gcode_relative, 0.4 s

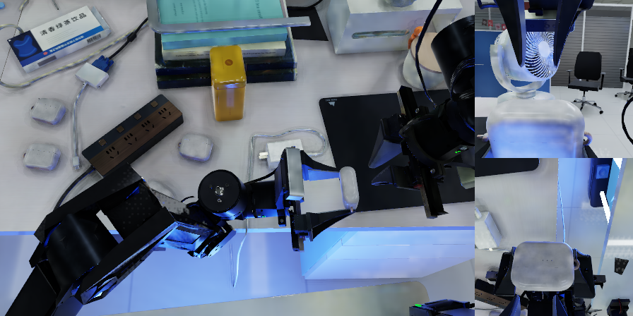R 216 -227 199, 2 33 -94, -100 9 1, 23. L 216 -202 129, -9 -97 23, -99 10 4, 59. Camera 21 -2 688, 43 -7 -90, -11 -99 3

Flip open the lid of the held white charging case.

T1 G91 G1 X-0.1 Y0.1 Z0.1 A0.0 B0.0 C0.0 S21.9
T2 G91 G1 X-0.4 Y-0.6 Z0.2 A-0.2 B-0.1 C0.1 S19.2
